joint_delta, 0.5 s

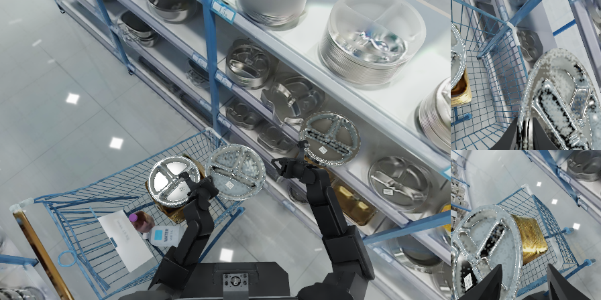R joints -22 30 17 -102 -71 -19 60, 490 -180 37, 56 60 -56, 21 -77 -61, 41. L joints 11 -2 -29 116 31 61 -48, 438 75 7, 80 -22 -57, 27 -71 65, 11. Camera 77 17 1067, 41 0 -91, -2 -100 0

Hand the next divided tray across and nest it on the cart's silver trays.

R460578479497517508532501 L456523568508494526583489
